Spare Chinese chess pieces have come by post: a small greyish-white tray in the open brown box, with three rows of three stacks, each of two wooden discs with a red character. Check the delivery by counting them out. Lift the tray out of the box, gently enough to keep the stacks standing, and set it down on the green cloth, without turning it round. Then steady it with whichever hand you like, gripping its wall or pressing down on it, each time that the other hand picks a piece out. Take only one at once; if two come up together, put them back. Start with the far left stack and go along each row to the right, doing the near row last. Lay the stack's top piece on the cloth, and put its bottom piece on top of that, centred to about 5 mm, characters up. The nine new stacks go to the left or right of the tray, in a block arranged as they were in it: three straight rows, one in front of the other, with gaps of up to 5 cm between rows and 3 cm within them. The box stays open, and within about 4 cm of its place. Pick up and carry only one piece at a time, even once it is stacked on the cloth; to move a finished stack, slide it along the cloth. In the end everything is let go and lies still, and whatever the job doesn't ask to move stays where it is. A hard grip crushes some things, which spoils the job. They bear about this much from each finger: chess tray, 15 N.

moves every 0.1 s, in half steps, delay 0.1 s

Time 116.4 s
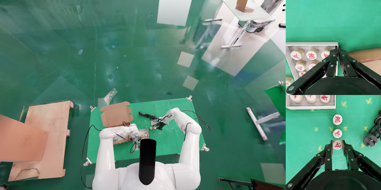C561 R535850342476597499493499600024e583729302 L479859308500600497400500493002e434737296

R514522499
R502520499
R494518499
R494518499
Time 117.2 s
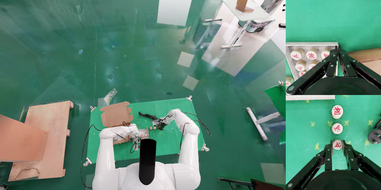C561 R537857342476597499494500600024e581732302 L479859308500600497400500493002e434737296

R493510497
R494504499
hold
hold
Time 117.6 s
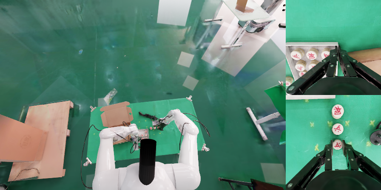C561 R537858342476597499494500600024e580733302 L479859308500600497400500493002e434737296

hold
hold
hold
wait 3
R500500500500500500514
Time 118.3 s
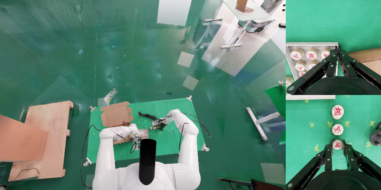C561 R537858342476597499494500600024e579733302 L479859308500600497400500493002e434737296

R500500500500500500507
hold
hold
hold
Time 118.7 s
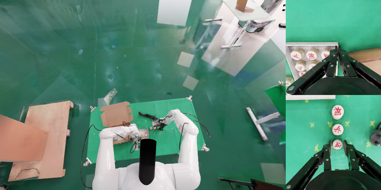C561 R537858342476597499494500600032e580733302 L479859308500600497400500493002e434737296

hold
R500492500
R500486500
R503472500
R508460501
R490458497
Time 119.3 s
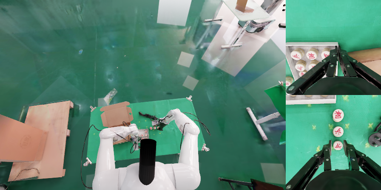C561 R535854342475597498494500600031e581731302 L479859308500600497400500493002e434737296

R471464491
R447478484
R440490482
R447496484
